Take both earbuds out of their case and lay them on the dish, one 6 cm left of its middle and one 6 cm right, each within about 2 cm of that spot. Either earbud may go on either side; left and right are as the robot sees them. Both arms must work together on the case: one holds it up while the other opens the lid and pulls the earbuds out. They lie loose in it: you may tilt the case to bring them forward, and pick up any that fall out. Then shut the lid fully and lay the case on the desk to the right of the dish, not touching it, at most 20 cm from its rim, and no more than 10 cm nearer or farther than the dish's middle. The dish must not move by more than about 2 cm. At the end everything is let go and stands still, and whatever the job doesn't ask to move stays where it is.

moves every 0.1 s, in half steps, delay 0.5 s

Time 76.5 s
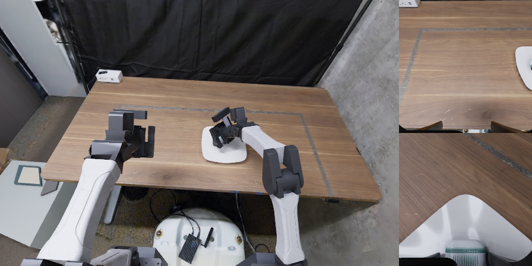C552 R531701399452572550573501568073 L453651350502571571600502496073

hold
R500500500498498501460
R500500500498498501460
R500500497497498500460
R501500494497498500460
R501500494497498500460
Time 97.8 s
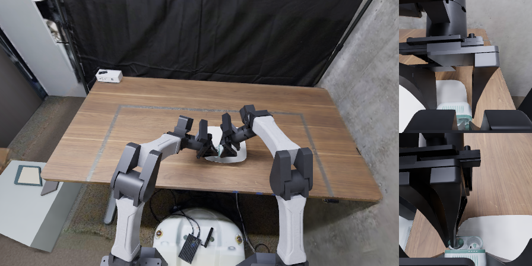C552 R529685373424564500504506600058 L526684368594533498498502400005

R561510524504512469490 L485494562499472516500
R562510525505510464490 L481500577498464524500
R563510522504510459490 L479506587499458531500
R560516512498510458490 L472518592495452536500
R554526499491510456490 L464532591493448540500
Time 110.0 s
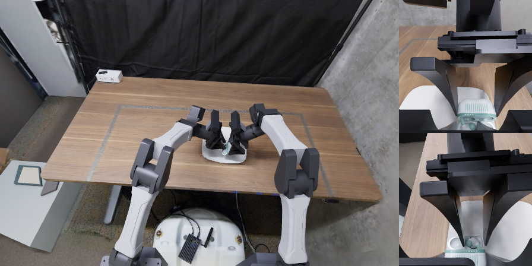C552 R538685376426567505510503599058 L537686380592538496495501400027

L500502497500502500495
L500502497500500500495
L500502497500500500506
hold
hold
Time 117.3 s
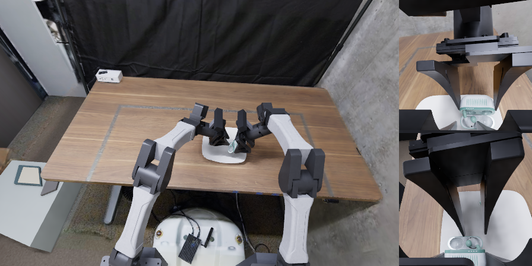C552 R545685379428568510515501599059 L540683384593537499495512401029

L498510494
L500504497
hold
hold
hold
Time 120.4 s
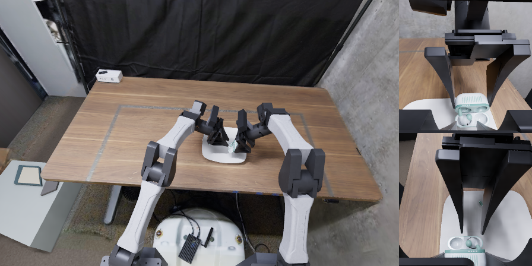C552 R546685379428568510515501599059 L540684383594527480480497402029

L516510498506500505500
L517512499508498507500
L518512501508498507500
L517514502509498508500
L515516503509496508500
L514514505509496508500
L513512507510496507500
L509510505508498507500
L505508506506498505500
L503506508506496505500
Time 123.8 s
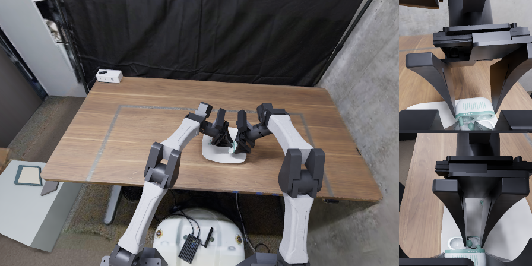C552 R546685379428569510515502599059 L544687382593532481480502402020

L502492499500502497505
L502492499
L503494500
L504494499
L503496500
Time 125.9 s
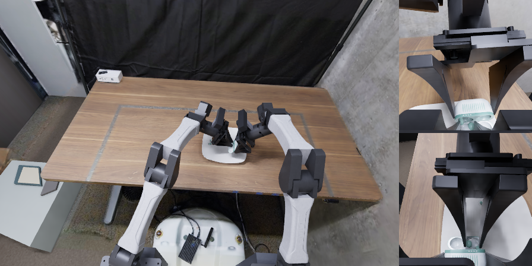C552 R546685379428568510515502599058 L544686382593531481479502402019

R507504502 L498506497
R507504502 L498508497
R507504502 L498508497
R507504502 L499508496
R507504502 L498506497
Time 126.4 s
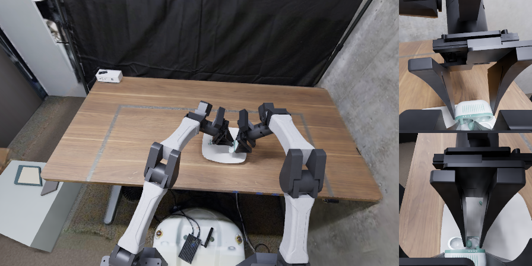C552 R546684379427568511516502599058 L545684382594529480478504403019

R504504502 L498506497495498504500
R504504502 L496504498496498505500
R504504502 L498504497
R504504502 L496504498
R504504502 L496504498
R503506500 L496502498
R501506502 L497502500
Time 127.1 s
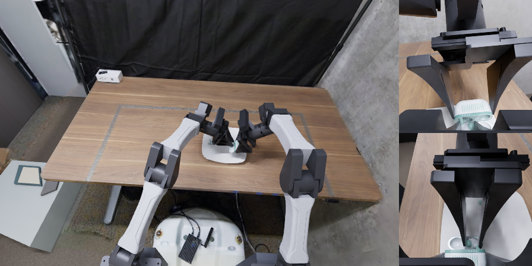C552 R547684379427568511516501599058 L545685382594528479477504403019

R501506502
R501506504 L498500501500498503505
R500504503
R498504504 L500504503501500502505
R498504504 L500504503
R498504504 L500504503
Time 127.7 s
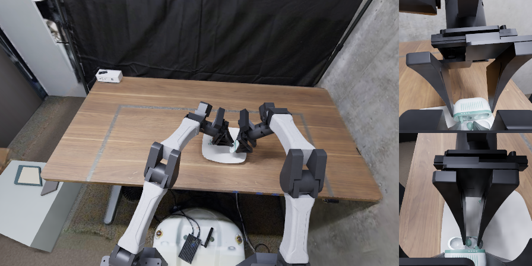C552 R547684379428568511516502599058 L545685382594528479477503403016

R498504501 L500510500500500500505
R498504501 L500512500
R498504501 L500510500
R501504502500502500490 L500512500
R504504502 L500510500
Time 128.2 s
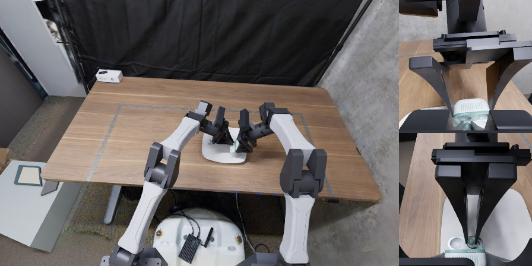C552 R547684379428568511516501599058 L545684382593529480478503403009

R505504504 L502508499
R507504502 L503506498500502497500
R508504504500504500490 L503500498501502494500
R511502504 L506496498501504492500
R514500505 L508490497501504492500
R515496506 L508482497501506492500
R519496505501506502490 L508480494501506489500
R522496506500506500490 L508478494501508489500
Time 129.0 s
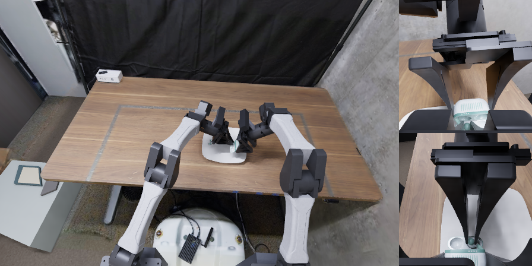C552 R547685379428568511516502599058 L545685382594529480478503403009

R528496506500508500490 L510478493500508487500
R530498507502508499490 L507476492500508487500
R532498506500508497490 L507478492499506488500
R535498506500510497490 L507480492500506490500
R536498508500510497490 L505482491498506491500
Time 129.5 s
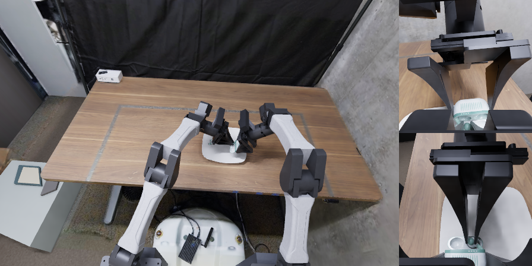C552 R548685379427568511517502599058 L545685382594527479477505403009

R538498506500510497490 L503482490495504494500
R532498506500508497490 L501484492495504494500
R524498505500506497490 L501486492496504495500
R510498500 L501484492496504495500
L501484492496504495500
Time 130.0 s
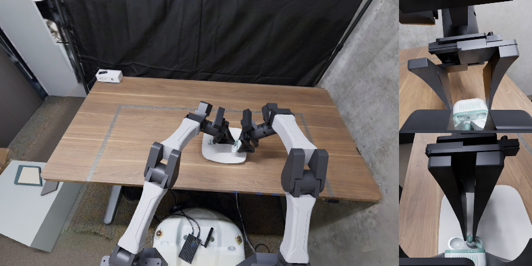C552 R550685380427567512519502598058 L546683382594524478475508403009

L502486493496504495500
L502488493
L502490496
L502490499
L500492500
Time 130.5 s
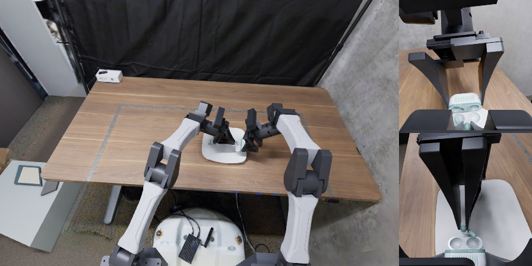C552 R554685381428567515522502598058 L547683382594523477475508404009

L500492503
L501494504
L501496504
L501500502
L500506500
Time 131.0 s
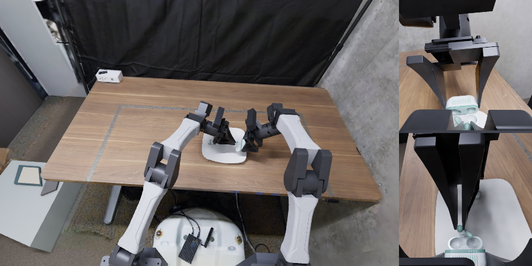C552 R555685381428568515522502597058 L547682381594521475473506404009

L499508498
L498508501
L499508498
R514492495 L501508502500496503500
R525486490 L502510503498492504500
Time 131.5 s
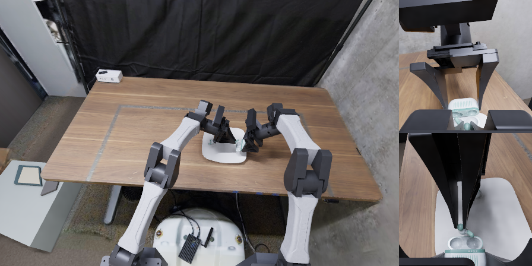C552 R555685381428568515523502597058 L547680381595521475473507404009

R537480482 L502508509499486506500
R547474476 L506492518505482506500
R543472467501500502490 L512464529513474507500
R532468460501500502490 L519440538519470508500
R518470448502500503490 L523432543520464510500
R508478438500502503490 L524438547520460510500
R507488437 L520452545514456512500
R508492448504504505490 L515464546511452514500
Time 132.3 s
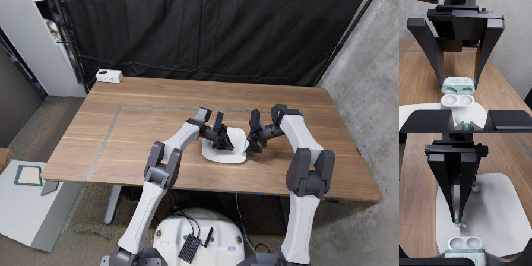C552 R561685379429569516525503597058 L545692379594525478479493402009

R513492457505504504490 L514468547509450515500
R512492460506506505490 L512464549509450515500
R509490478508502504490 L512458549511450514500
R503490490508502504490 L509454548511450514500
R500492500508500504490 L508452547511452514500
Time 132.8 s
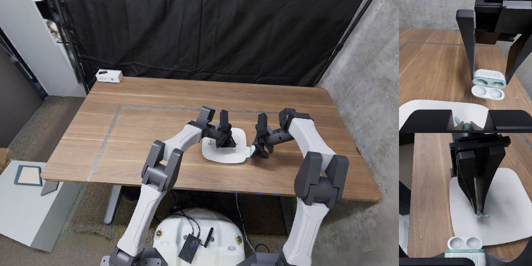C552 R563682368429569516527506596058 L548689383594535497499493400009

R498494497505500504490 L507452545511452514500
R497494492 L506448544511456511500
R497494492 L506442544510458510500
R498494494 L504444538509464508500
R499494498 L500454533508470507500
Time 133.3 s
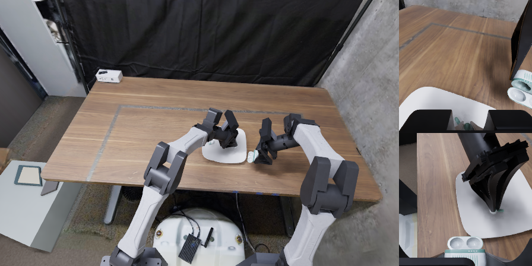C552 R565681364430569519529504596058 L550693387586549518525492403009

L495472524505478506500
L494488515504482505500
L496498511504486505500
L497504510502490503500
L500512507504492502500
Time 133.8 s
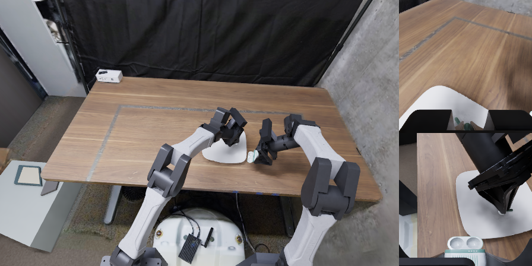C552 R565681364429568519529503596058 L552690392577554535543497410009

L502520506504494502500
L502528506504494502500
L502536506504494502500
L503532508504494502500
L505534509504496502500
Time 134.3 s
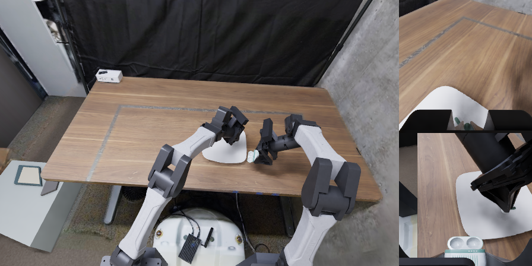C552 R565681364429567520530503595058 L552690393574555539548497412008

L505534509504496499500
L505536509504496499500
L503538508504496502500
L503540508504494502500
L503542508504494502500
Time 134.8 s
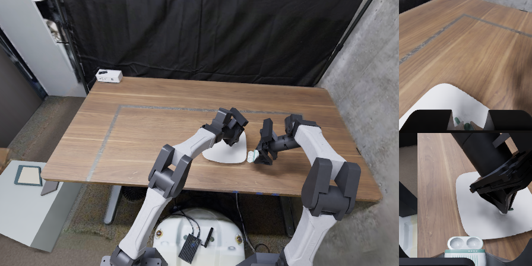C552 R565681364429567520530503595058 L552692392573556539548497412008

L503536508504496502500
L503530508
L503526508
L503520508504496499500
L502518509504496499500
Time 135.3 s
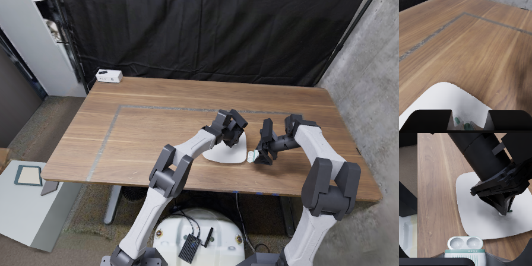C552 R565681364429567520529503596058 L552695392573556539548497413008

L502518506
L500516503
L500510500
L498510497
L496510495
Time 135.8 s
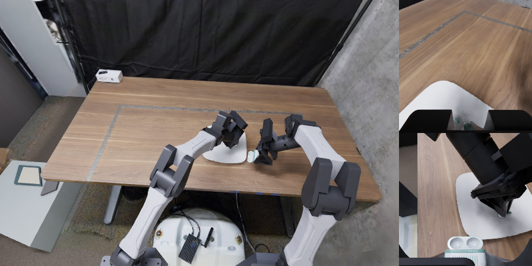C552 R565681364429567520529503596058 L552697393573555540549498413008

L496510495
L496510495
L496510495
L496510495
L496510495
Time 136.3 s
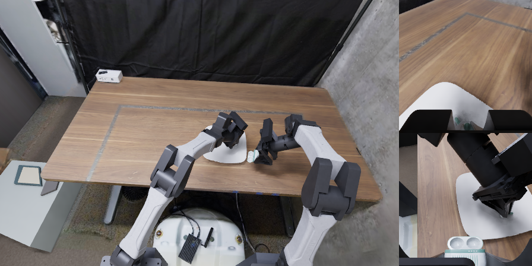C552 R565681364429567520529503596058 L553698394573553542550499413008

L496510495
L496510495
L496510495497500502522
L496510495497500502522
L496508495497500502514
L500492500
L502480503
L502480503
L502482503
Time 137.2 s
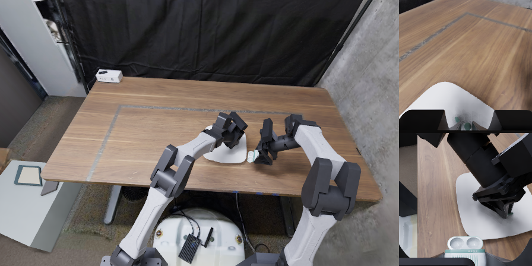C552 R565681364429567520529503596058 L552700393573555541550499413033

L506468505505502496500
L510456507508502494500
L516436511511504491500
L520416513513504487500
L519412505513510487500
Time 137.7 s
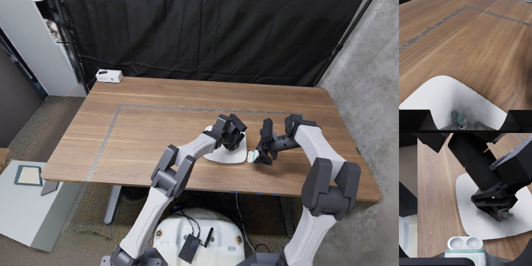C552 R565681364429567520529503596058 L552701393572556540550498413031

L522410499513518485500
L523408480513532480495
L523402465514544476500
L520402454515552473500
L519404445514556472500
L513410447515558471496
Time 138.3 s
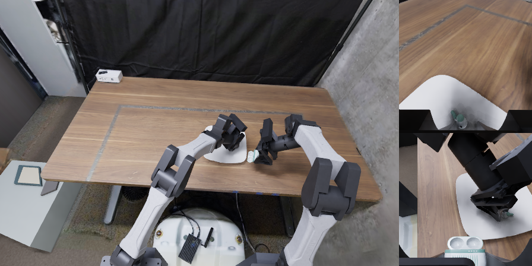C552 R565681364429567520529503596058 L552701392573556539549497413031

L505418448514558469500
L499426446512558470494
L497430447514556472500
L498430461513546475500
L499436466513540477500
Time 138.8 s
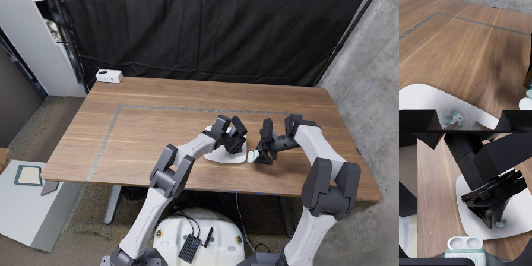C552 R565681364429567520529503596058 L556698382585550517524492403024

L498440471511534479500
L497442480513530477500
L497444487514526479500
L498446497513522480500
L497450500512520483500
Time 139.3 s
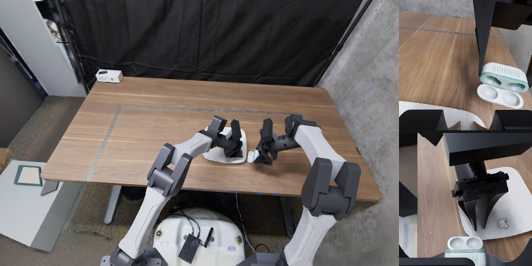C552 R565681364429567520529503596058 L556697373591541492496491401017

L498454501512518483500
L497466500512518483500
L496476501509514485500
L496478505507510487500
L499476511507506487500
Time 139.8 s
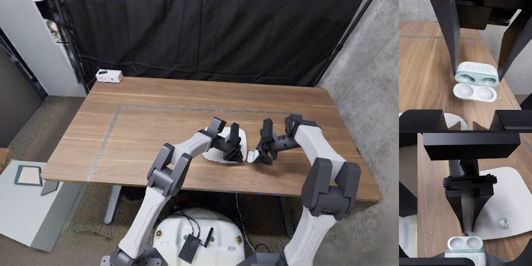C552 R565681364429567520529503596058 L556695367591536480482491402017

L499476516507506490500
L498478517507504490500
L499478518507504490500
L498482514505502491500
L501486512505502494500
